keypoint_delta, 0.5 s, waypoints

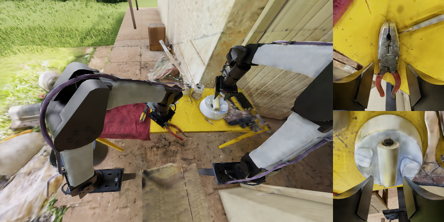R 323 407 366, 4 98 18, 98 -1 -20, 53. L 8 498 240, -8 99 8, 61 -1 79, 56. Camera 515, 2 84 55, 100 -2 0

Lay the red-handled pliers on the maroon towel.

R499473495504501496496501498 L500500500497500496503500504
